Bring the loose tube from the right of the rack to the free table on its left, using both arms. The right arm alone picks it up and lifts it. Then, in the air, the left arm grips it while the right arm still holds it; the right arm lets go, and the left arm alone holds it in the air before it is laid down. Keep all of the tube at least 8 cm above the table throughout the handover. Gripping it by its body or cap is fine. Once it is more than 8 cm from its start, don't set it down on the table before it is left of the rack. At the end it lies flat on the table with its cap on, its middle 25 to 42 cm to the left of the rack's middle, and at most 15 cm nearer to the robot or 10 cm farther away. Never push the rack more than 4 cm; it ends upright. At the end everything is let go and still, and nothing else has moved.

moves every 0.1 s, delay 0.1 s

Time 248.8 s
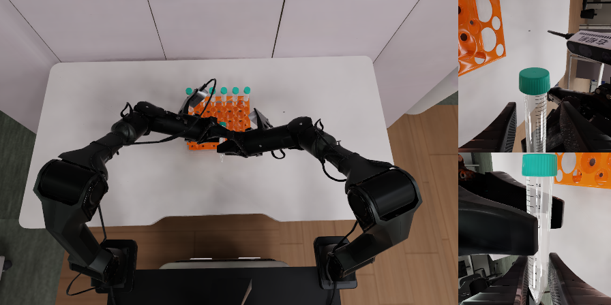C573 R497696309415552498552585499016 L501696320586551499551414498031

L499502503501499501489
L499502502501499501492
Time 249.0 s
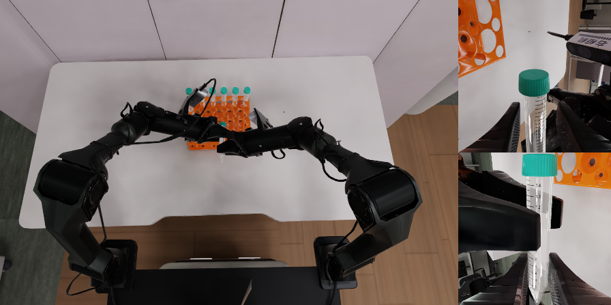C573 R497696309415552498552585499016 L501696320586551500551414498024

L499502501500499501483
L499501500500500500486
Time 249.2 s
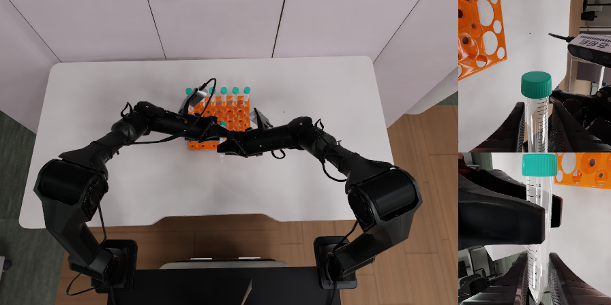C573 R497696310415552498552585499016 L500696321586551500551414498017

L500500499500500500491
L500500499500500500492
